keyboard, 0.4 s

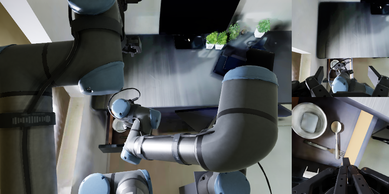R -51 946 351, 17 98 11, 91 -20 37, 0. L -91 441 408, -1 91 42, 100 0 3, 87. Camera 1146, -1 87 49, 100 1 0

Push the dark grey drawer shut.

R> d36 f9 s102 i4 q1 j16 x1
